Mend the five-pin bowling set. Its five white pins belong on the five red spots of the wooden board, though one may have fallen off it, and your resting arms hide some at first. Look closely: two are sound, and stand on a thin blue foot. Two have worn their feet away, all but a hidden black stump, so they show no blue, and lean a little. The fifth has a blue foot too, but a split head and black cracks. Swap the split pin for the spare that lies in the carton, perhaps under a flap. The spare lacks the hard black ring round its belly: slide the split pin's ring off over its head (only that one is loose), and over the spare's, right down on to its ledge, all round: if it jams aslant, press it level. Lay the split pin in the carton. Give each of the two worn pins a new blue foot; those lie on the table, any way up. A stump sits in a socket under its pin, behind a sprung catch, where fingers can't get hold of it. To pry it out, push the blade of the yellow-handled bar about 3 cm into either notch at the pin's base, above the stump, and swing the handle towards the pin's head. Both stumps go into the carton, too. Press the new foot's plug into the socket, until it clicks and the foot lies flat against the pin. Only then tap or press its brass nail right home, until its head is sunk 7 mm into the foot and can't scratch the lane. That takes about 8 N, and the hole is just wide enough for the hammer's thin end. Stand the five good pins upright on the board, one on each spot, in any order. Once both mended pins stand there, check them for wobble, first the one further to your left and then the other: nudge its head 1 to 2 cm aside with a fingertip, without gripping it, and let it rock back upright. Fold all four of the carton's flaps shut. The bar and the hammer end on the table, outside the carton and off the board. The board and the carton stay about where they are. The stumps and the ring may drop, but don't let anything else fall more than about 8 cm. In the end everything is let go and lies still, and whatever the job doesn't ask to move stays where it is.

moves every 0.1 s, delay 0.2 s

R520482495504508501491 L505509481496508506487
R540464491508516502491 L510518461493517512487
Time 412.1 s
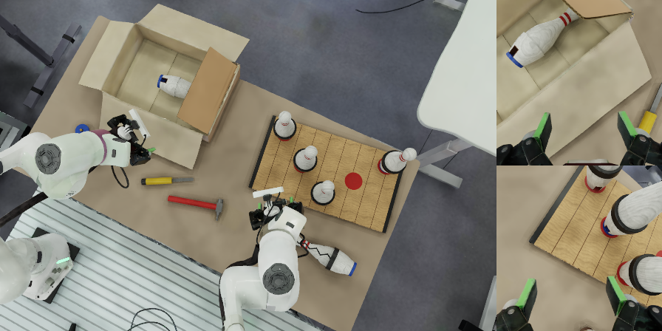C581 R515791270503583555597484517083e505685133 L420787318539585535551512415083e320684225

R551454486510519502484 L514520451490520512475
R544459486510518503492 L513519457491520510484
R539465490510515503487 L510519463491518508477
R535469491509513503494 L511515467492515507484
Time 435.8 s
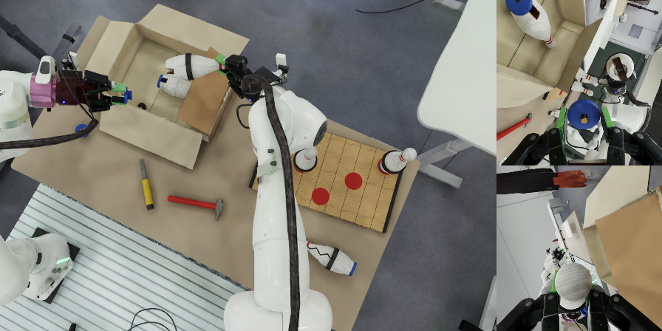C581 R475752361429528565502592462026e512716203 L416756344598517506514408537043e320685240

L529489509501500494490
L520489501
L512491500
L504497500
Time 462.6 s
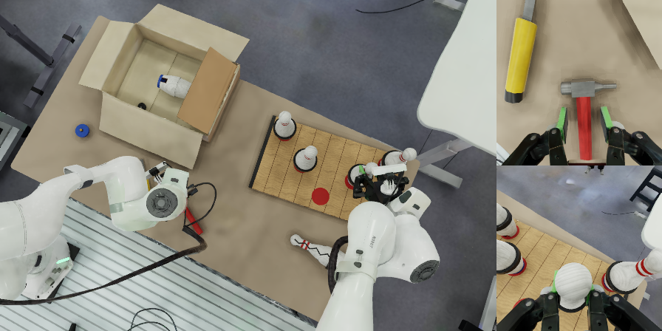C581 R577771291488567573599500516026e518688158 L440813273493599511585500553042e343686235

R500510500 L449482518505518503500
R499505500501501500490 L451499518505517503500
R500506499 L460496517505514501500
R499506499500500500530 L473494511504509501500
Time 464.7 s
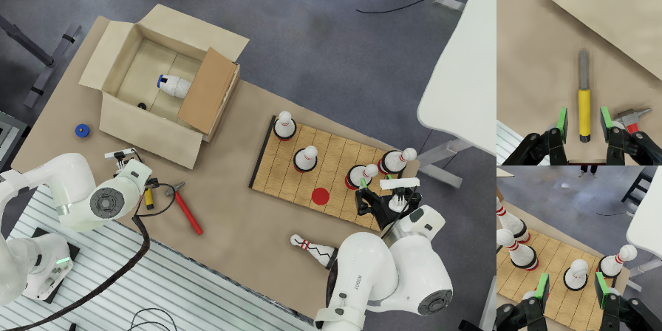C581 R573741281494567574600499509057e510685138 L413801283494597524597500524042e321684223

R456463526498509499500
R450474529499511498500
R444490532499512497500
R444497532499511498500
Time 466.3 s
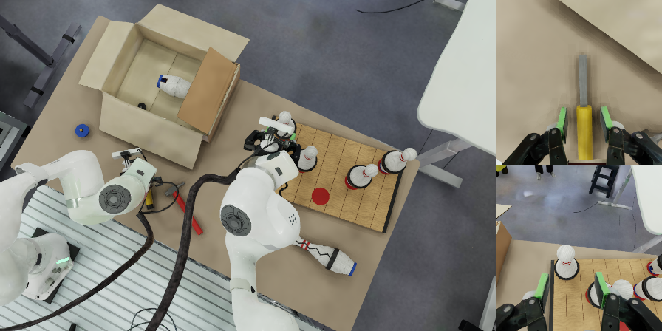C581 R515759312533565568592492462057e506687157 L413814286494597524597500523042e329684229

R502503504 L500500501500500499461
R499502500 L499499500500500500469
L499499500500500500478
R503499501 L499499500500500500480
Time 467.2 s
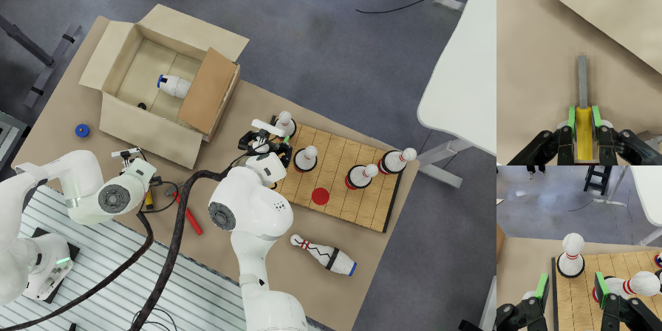C581 R514764314536564568591492459057e511689163 L413815286495597524597500523020e329684228

hold
R506510511501500501500
R511518520
R511518521501499501500
R509511517
R505506513
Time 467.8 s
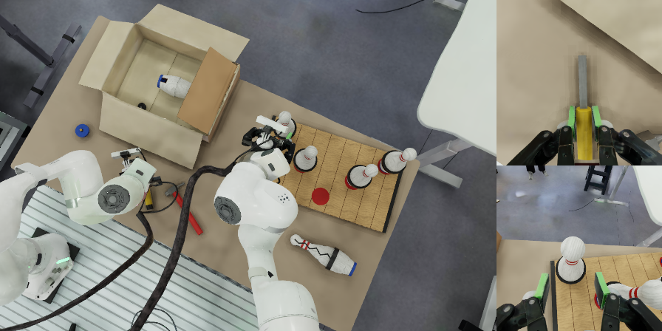C581 R518771320535565568591494460057e517691168 L413815286494597523597500523020e329684228

R505510513
R504508511
R504503508
R502502506
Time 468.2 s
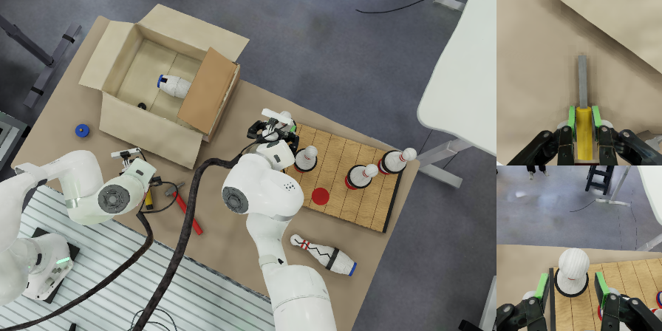C581 R520774324535564568591494460057e522695174 L413815286494597523597500523020e329684228

R502505506
R502505507
R502503506
R502503506
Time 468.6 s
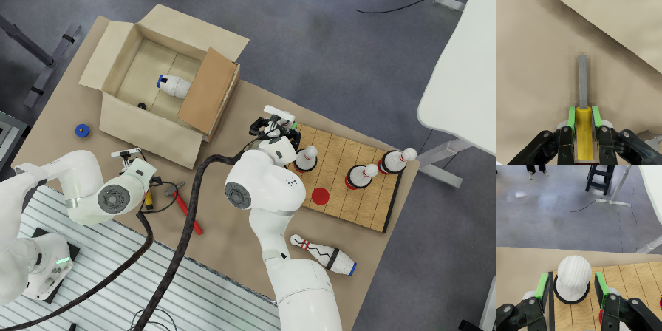C581 R521776327535564569591494460057e524696177 L413815286494597523597500523020e329684228

R503504506
R502502504
R500500502501500501460
R499498500501500500460
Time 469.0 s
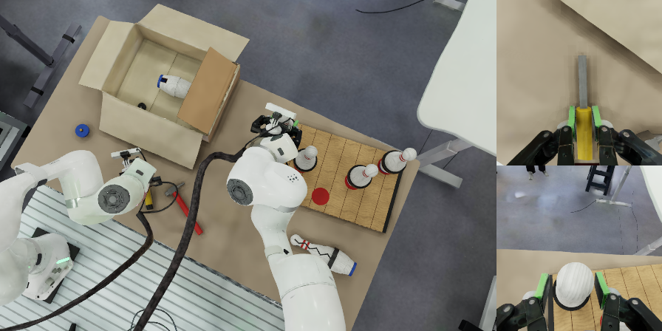C581 R522777329535564568591494459057e525698179 L413815286494597523597500523020e329684228

R500498499501500500460
R500499499500500500460
R500499499500500500465
R499500499500500500474
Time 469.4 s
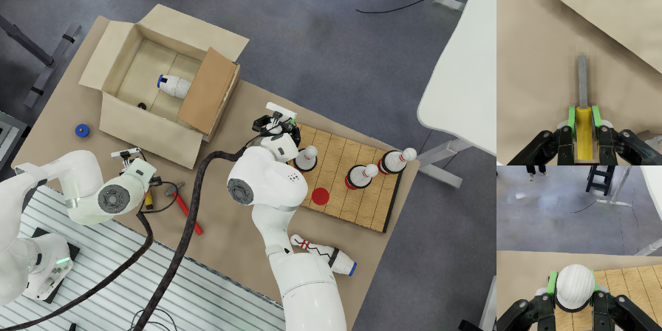C581 R522777329535564569591494459027e525698179 L413815286494597523597500523020e329684228

R499500499500500500474
R500500500500500500474
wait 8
R500474500499500502490 L501475505500500499490
R499448500498501504490 L501451509499501498490
R499445498491505513490 L500442520494502486490
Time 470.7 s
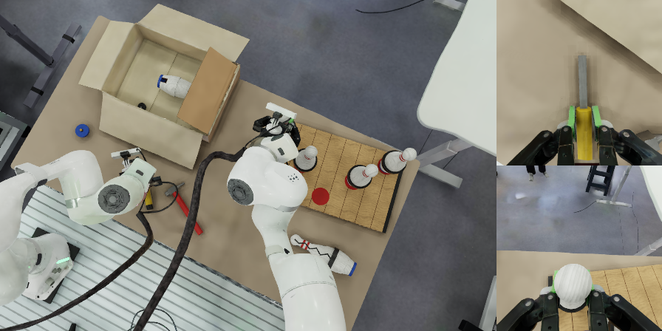C581 R522775329534564568591495459027e525697178 L413813287495597523597499523020e326684227

R497469495483509522490 L500456527489503476490
R485487502481510528490 L500467538487504470490
R476482508484511527490 L503463538488504471490
R469489507494514525490 L507457537489505471490
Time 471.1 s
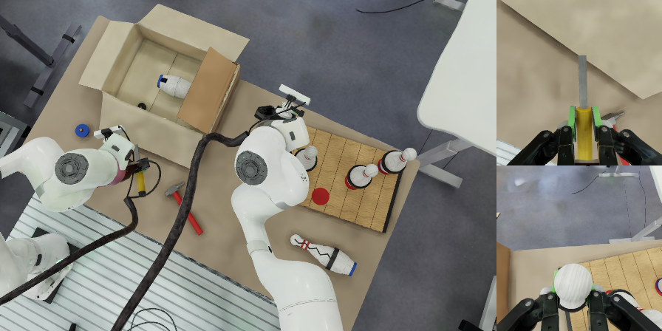C581 R521758329520583552584513447027e524697177 L413791299524596512594474522020e311685224

R472493506502518526490 L504459538489505471490
R477497506506520525490 L504459538489504471490
R473499505504519526490 L505457539489504471490
R465496508503519526490 L505457540489504471490
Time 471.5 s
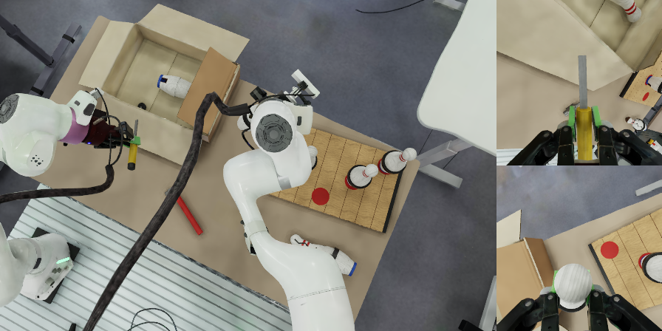C581 R509756332499588548558540429027e527701183 L415772314563578495576440525020e301687233

R464498509502518527490 L504458541489504471490
R462499510500518527490 L504459542490503471490
R462499510499518528490 L504459543491503471490
R462498509498517528490 L508465536492502474490
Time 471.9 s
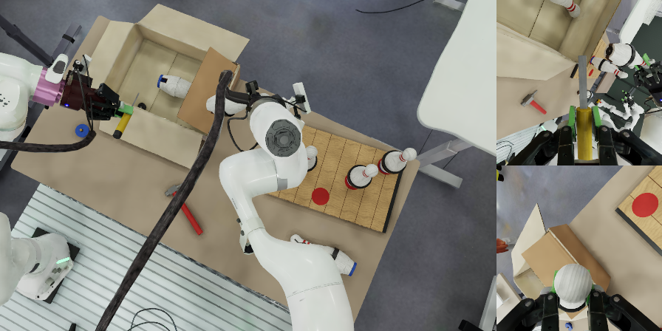C581 R494755336479582553516557419027e527702184 L417753330589541481546418534020e298690246

R463498510497517528490 L511471529493502478490
R467498508496514524490 L519485510496501489490
R470497508497511521490 L520496498499500497490
R480497505498508515490 L516501494
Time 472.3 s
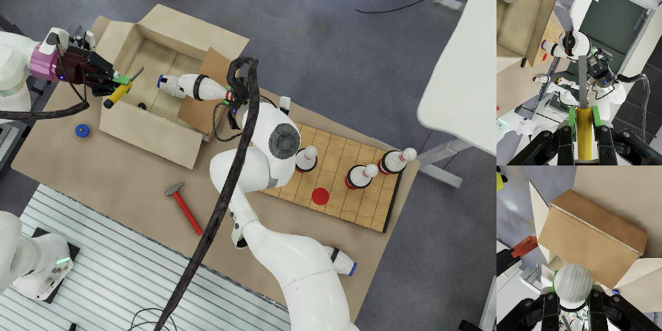C581 R478755340461573556473550417027e527705188 L421740341596509475519411542020e300693259

R488498504499505510490 L511501498
R495498501499503505490 L503502501
R497496500 L501502502
R499497499 L500502502
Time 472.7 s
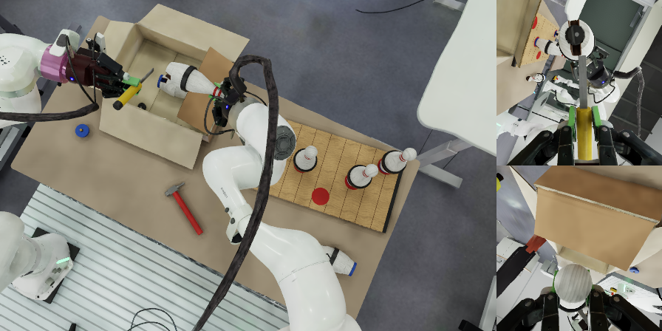C581 R472755342455567558459542419027e527706190 L426740338596510475520411541020e301694260

R499497499 L500502502
R500497500 L500502502
R500497500 L500502502
R499498499 L500502501
hold
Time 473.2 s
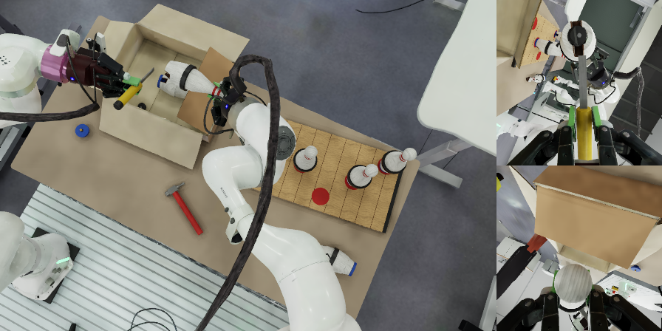C581 R472755342455567558458542419027e527706190 L426740339596510475520411541020e301694260

hold
hold
hold
hold
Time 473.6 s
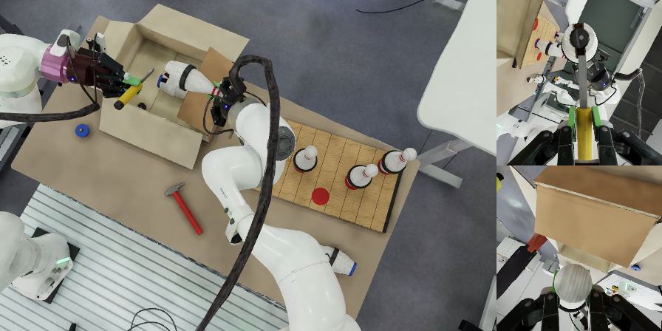C581 R472754341455567558458542419027e527706190 L426740339596510476520411541020e301693260

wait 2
L506499495
L511499490
L513499489
L508500492
L503499496
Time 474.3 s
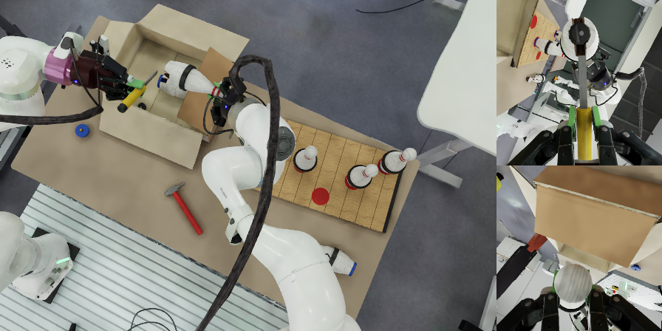C581 R472754341455567558458542419027e527706190 L430740336596511476520411541020e302693260

L504500496
L505500497
L507500496
L507500497
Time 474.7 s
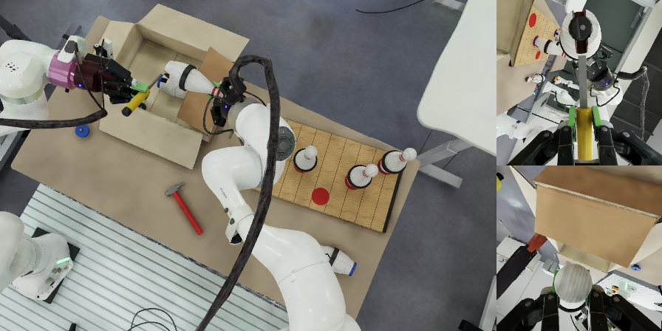C581 R472754341455567558458542419027e527706190 L432740334596510476520411541020e302693259

L507500497
L505500498
L502500499
hold
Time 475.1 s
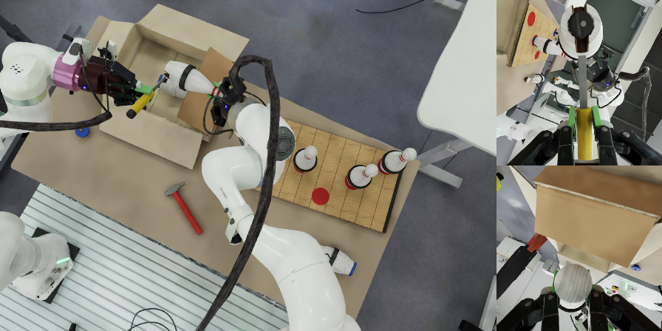C581 R472754341455567558458542419027e527706190 L435740333596510476520411541020e303693260

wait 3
L500499500
L501500502
L503502504
L503502504
L504503504
L504503505
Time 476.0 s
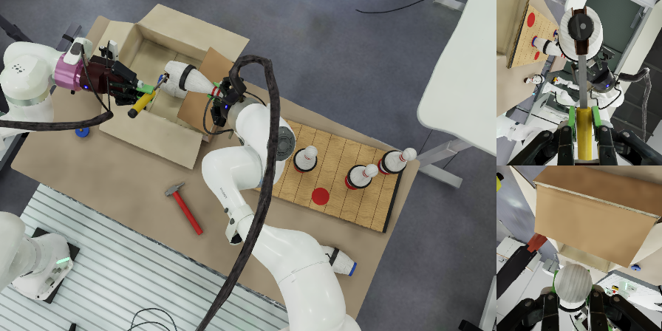C581 R472754341455567558458542419027e527706190 L436741334596510476520411541020e304693261

L504502505
L505502504
L504502505
L504503504
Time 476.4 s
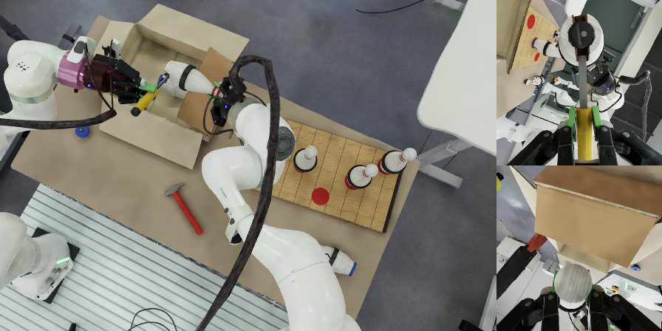C581 R472754341455567558458542419027e527706190 L437741335596510476520411541020e305693263

L503502505
L503503506
L503502505
L503502504
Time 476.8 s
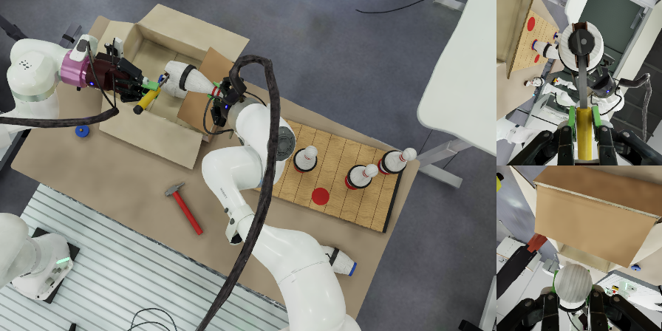C581 R472754341455567558458542419027e527706190 L438743337597511476520411541020e306694264

L503503505
L502503505
L502502505
L502502505
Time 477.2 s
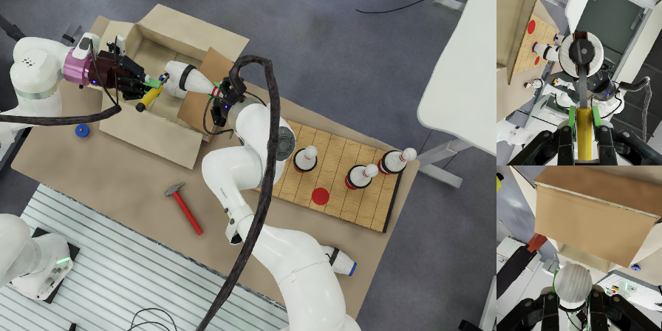C581 R472754341455567558458542419027e527706190 L439744339597510476520411541020e307695266

L503503504
L502502502
hold
hold
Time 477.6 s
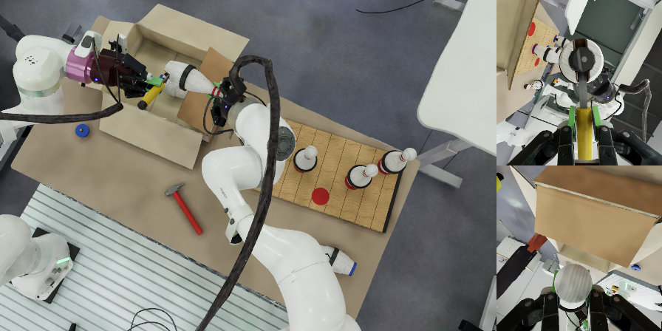C581 R472754341455567558458542419027e527706190 L440745340597510476520411541020e307695268

hold
L505500499502490505490
L509500498505479510490
L508503496506476512490
L503503499505479510490
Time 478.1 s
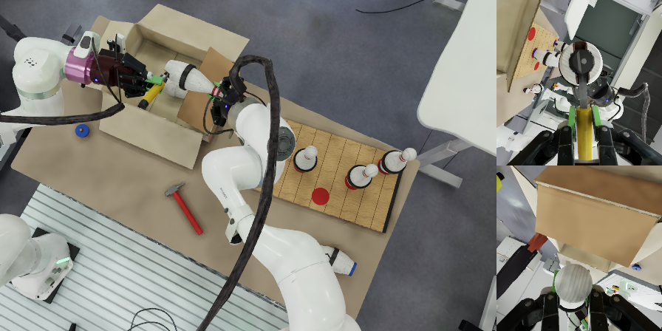C581 R472754341455567559458542420026e527706190 L441744341598517489520411541020e307693263

R499498501 L490498504502490504490
L483499506500499500490
R502501501 L477501509497510495490
L477500508496516492490
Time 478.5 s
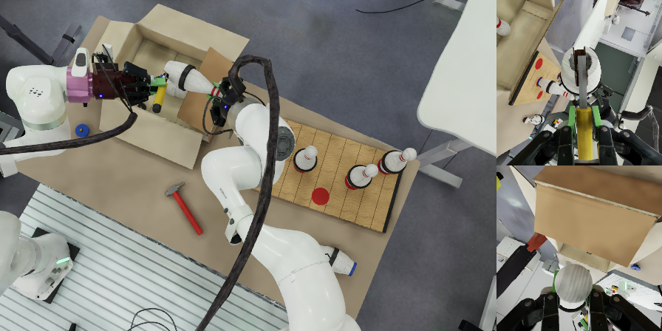C581 R472754341455567558458542419026e527706190 L439745342596525507520411541020e308689254

L483500507497514494490
L491501507498509497490
L501500501499504499490
hold
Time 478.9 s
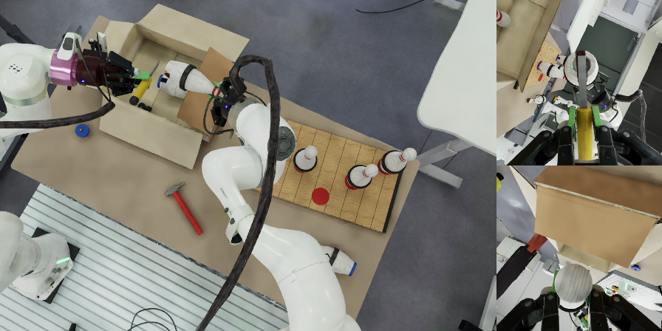C581 R472755341455567558458542419026e527706190 L432744345598516489520411541020e307691258

hold
hold
hold
hold
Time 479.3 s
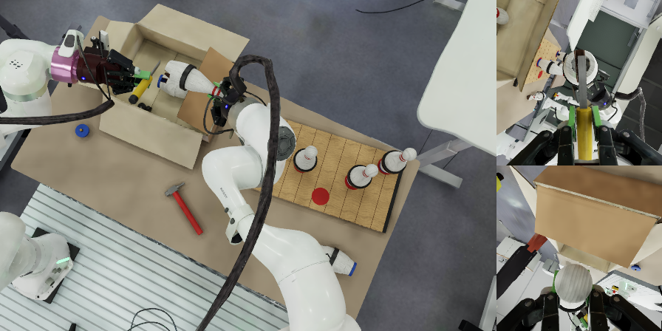C581 R472755341455567558458542419026e527706190 L432744345598516488520411541020e308691258

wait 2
L489514492503499509490
L477528483505498518490
L478541468507498526490
L490524475505499517490
L495527469506498520490
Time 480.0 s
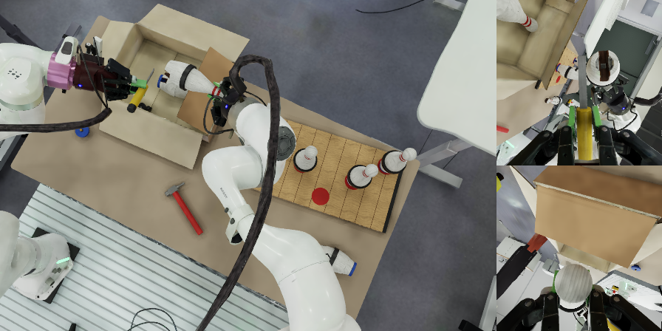C581 R472755341455567558458542419026e527706190 L425756338592539491540415536020e308688250

L490540461509498527490
L487550448511497534490
L487546449511497532490
L485547453511497533490
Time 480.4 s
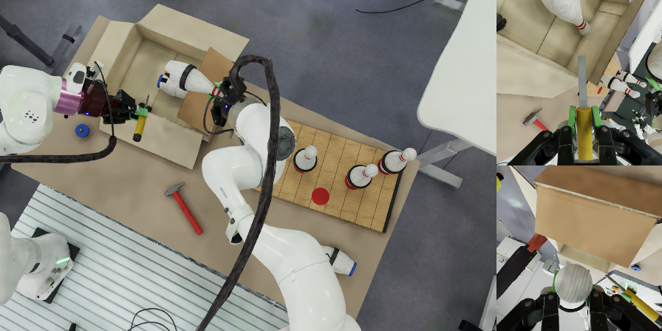C581 R472755341455567558458542419026e527706190 L422772322571570499568432528020e307686238

L488545454511497532490
L488545455511497532490
L488544457511498533490
L490542458511498533490
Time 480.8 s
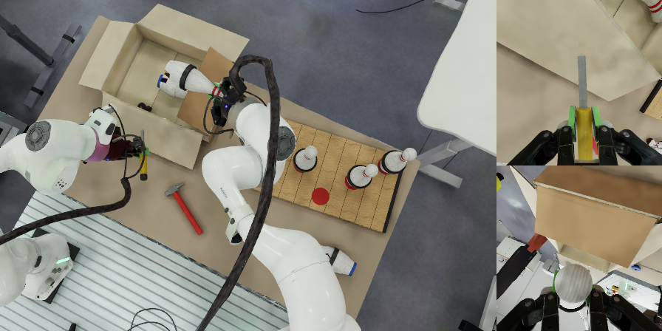C581 R472755341455567558458542419026e527706190 L416794300530595512592468523020e315684226

L496532471509498523490
L500525483506499512490
L499516498502500503490
L500512501
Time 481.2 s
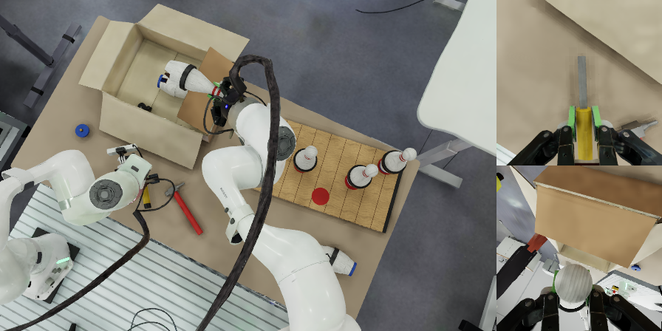C581 R472755341455567558458542419026e527706190 L413810286495597523597500523020e327684224

L504507502
L503505501
L504501501501500499523
L503499501501500499523
